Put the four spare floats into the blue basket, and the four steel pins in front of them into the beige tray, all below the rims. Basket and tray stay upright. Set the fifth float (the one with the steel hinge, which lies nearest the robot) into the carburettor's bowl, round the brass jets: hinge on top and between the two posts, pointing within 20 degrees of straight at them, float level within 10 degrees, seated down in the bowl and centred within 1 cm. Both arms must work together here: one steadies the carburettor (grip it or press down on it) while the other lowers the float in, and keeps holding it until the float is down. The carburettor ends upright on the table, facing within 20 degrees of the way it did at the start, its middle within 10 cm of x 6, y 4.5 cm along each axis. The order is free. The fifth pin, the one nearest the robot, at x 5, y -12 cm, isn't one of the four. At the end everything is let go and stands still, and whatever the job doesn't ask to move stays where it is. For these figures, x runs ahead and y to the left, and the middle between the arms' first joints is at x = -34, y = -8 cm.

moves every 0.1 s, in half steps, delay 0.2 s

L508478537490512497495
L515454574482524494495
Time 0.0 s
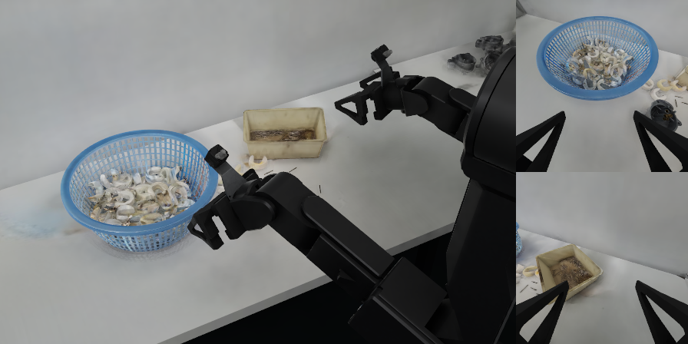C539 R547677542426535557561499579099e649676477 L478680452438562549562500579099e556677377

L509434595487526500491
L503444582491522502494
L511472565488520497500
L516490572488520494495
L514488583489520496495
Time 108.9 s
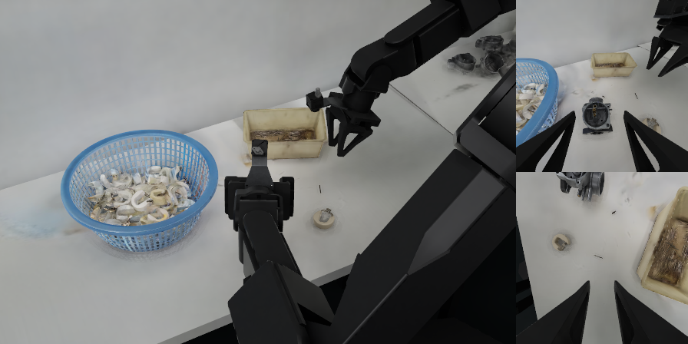C539 R536686499470594483461504592042e609612550 L501678471503528596600501496076e507642352

R488518433498478504511e466532479 L477568452509494498500
R490518445500480503510e472530481 L482568486511496501500
R486516447498484504506 L491572505510496497500
R480508465502488506500 L501560507509498495500
R486516476502490503507 L499540498
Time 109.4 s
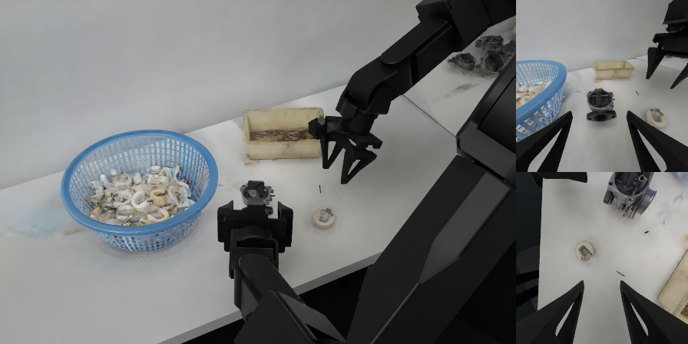C539 R534688484470592477445503583053e602617547 L498689466501515599600502498079e510644350

R491522479500492500507 L496520495
R492526481502494499505 L499504496
R493522488503496500500
R494520489 L502502496
R497518490502496499500
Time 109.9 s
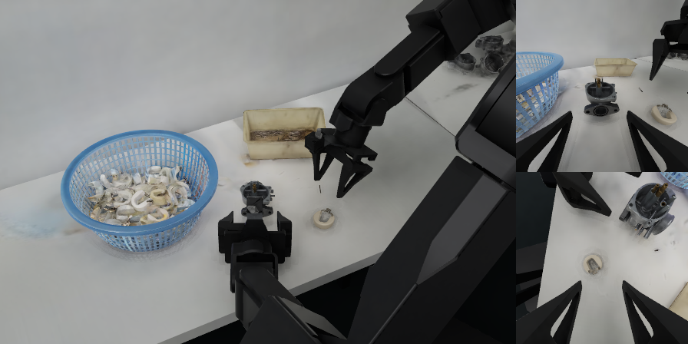C539 R531690479468591475439500579060e597619544 L497693466501514599600500499079e512648353

R497518490
R494518489502496499500
R495518491
R498516497
R500512500
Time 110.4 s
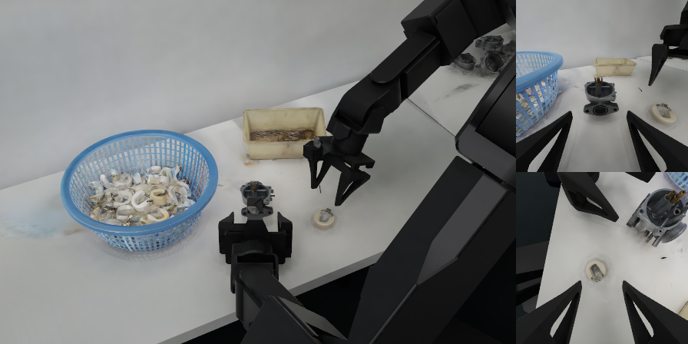C539 R530693476469591474436500577060e595620542 L498694466501514599600500499079e512648353

R500510503
R501508502
R501508502
R501508502
R500508500
R500504500
hold
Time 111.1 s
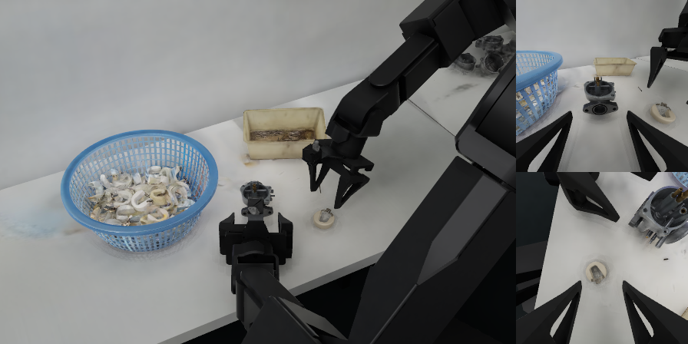C539 R530694476469592475436500577060e594621541 L498694465501514599600500499079e512648353

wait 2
R499512493500496500500 L500500510500498500500
R500522484500492500500 L501500517
R502526480500492500500 L502500522500496500500
R503520485 L504496525
R499516493 L504494522
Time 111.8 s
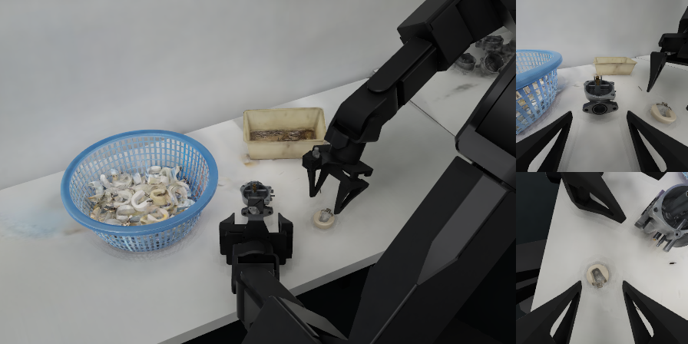C539 R530697473470592473433500574060e592622540 L498695467499516599600500501079e512648353

R496514495 L501494517
R495514494 L501496517
R495514494 L502494519
R495514494 L499494521
R496510495 L496492518
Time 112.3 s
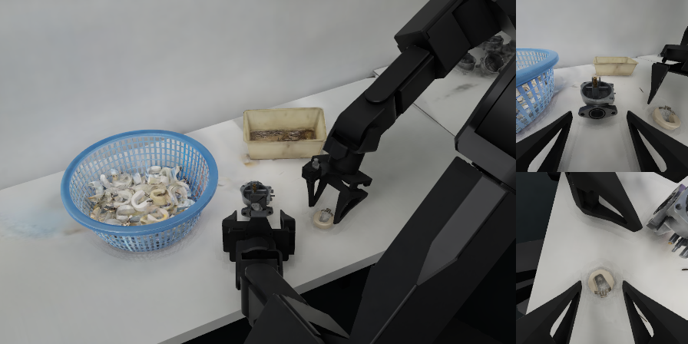C539 R529700472470592473433500574060e591624538 L499695469500515599600499500079e513650355

R500506497 L494494515
L495494509
L495496509
L496494511
L496494511
L498494507
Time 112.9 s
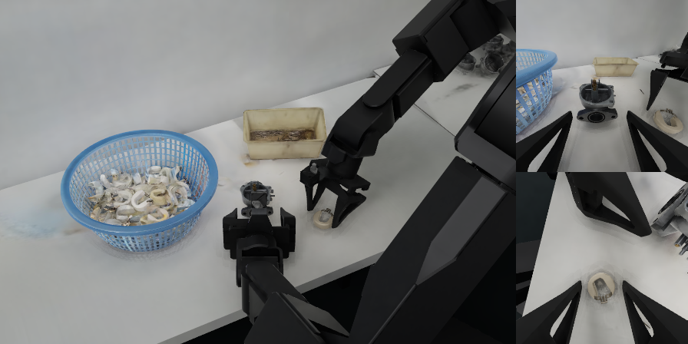C539 R529702472470592473433500574060e590625537 L499694470499515599600499501079e513650356

L500498503
hold
hold
R499500498500498500472 L501500502500500500472
R499500498500498500472 L500500500500500500472
R498500501500500500484 L500500500500500500484
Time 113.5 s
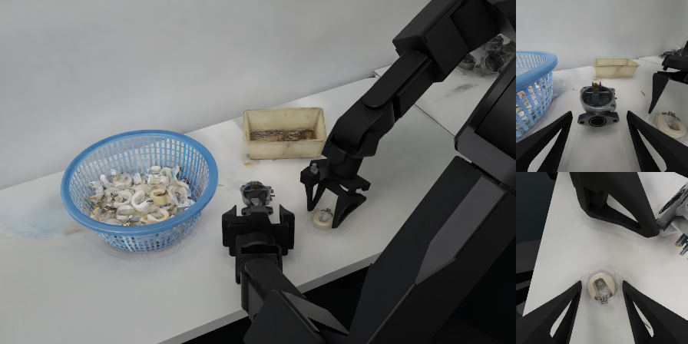C539 R529702471471592473433500574043e590625537 L499694471499515599600500501065e512650356

R498500501500500500495 L500500500500500500491
R498500501500500500495 L500500500500500500491
R498498501500500500495 L500500500500500500491
R498498501500500500505
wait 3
R491462502500492500500
R484426502500484500500
R462402507502474506500
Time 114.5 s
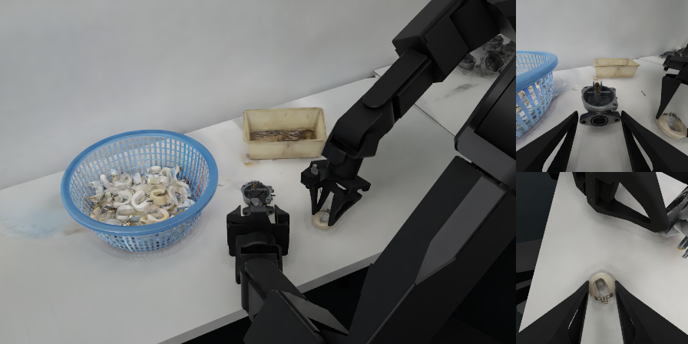C539 R530702470473592471431502572038e589622538 L498694471499515599600500501062e512650356

R453396501499464508500
R446414499498464507500
R435432508499466506500e456446486
R421450519501470504500e447454475
R411460519501472504500
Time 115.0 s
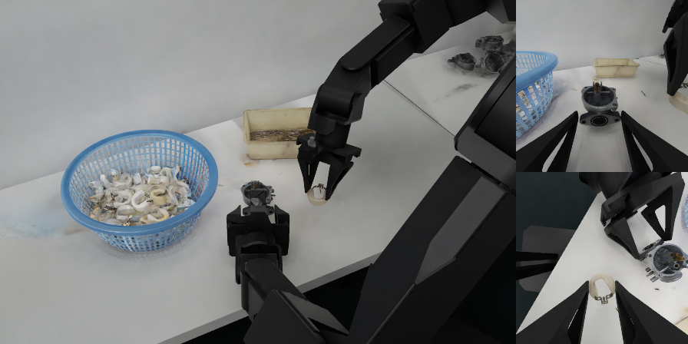C539 R523683470484592464411502545038e581609538 L498694471499515599600500501062e512650356

R432474518504486505500
R436482519504492505500
R450490514501484502500
R437488514502486503500
R447486511502490503500
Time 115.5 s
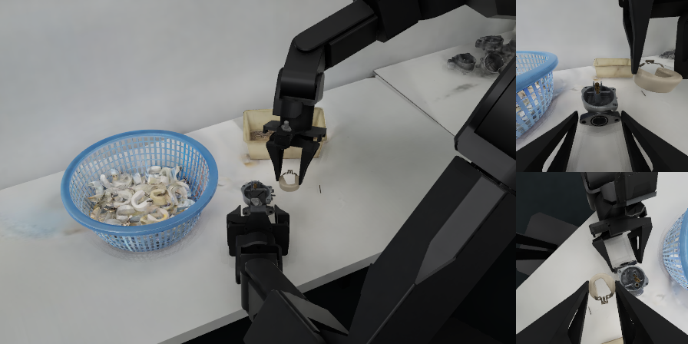C539 R508678471492591459403502524038e569602530 L498694471499515599600500501062e512650356

R461498518504494502500
R470502516504494502500
R472500509502496503500
R477500506501494502500
R478500507
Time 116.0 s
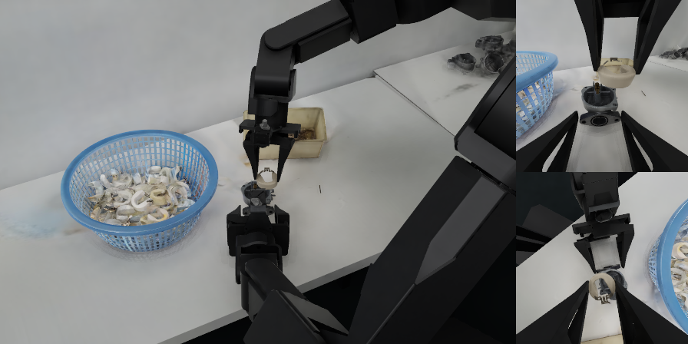C539 R502679472494591460401501516038e562601523 L498694471499515599600500501062e512650356

R476500509502498503500
R481500508502494503500
R484498505
R486494501
R492492503
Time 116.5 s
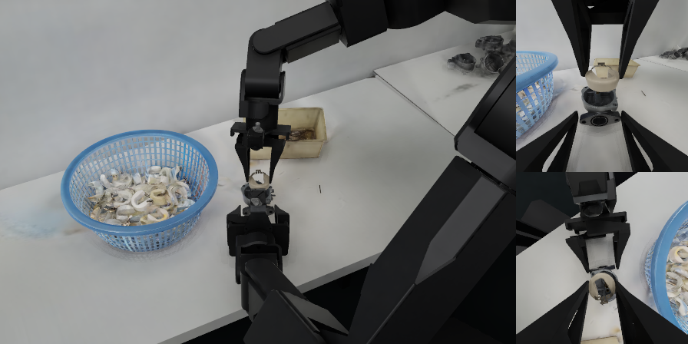C539 R498680473496591460401501512038e559600519 L498694471499515599600500501062e512650356

R494492502
R494492502
R494492502
R496492501
R498496501
hold
